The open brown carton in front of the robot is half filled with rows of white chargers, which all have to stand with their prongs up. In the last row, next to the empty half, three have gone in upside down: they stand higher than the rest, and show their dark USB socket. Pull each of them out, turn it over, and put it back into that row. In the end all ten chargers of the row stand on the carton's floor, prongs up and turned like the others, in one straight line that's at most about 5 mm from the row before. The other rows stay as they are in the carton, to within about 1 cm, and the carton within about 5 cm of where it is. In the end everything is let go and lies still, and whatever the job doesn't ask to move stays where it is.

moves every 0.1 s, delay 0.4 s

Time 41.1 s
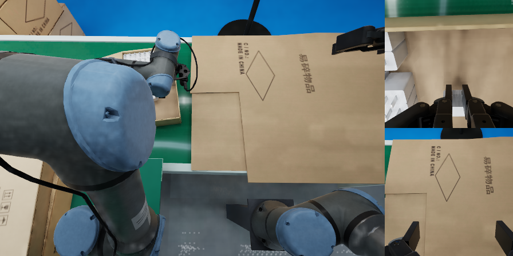C570 R585585322500588548600500501087 L464694358491600498511499401014

L503501514505499460490
L503501512504499465490
L502502509503500475490
L501501507502500482490
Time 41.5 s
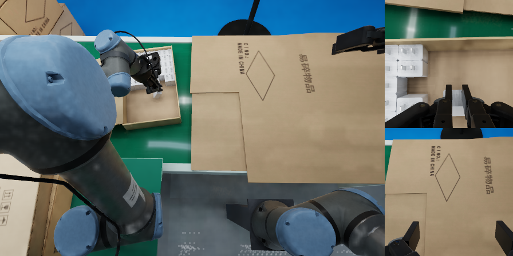C570 R585585322500588548600500501087 L466691363544590505512500401014

L500501504501500492490
L500501502500500497490
hold
hold
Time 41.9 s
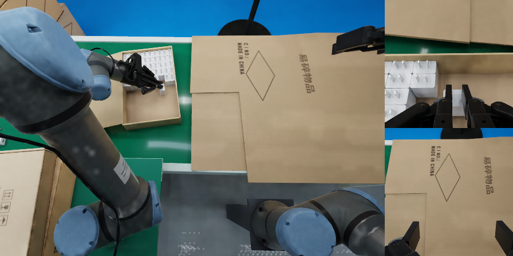C570 R585585322500588548600500501087 L467691367576565509512499401014

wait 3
L500500501
L500500503
L500500504
L499500506
L499500506
L499500509
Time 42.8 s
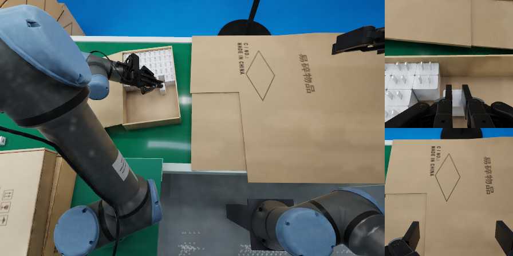C570 R585585322500588548600500501087 L467692368579561509512499401014

L499500511
L499500514
L498500515
L498500515
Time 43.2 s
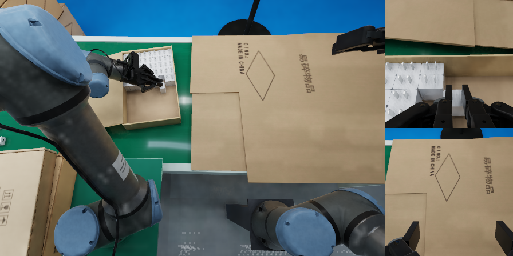C570 R585585322500588548600500501087 L466692370579561509512499401014

L498501514
L499501510
L500501508
L500500504
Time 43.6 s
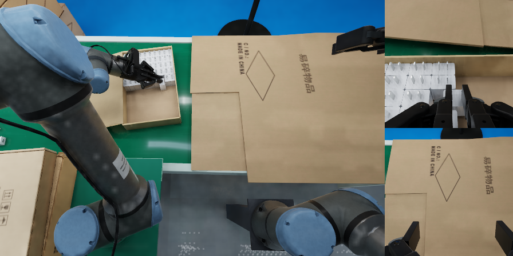C570 R585585322500588548600500501087 L466692375579561509512499401014

hold
hold
hold
L500500500501500500514
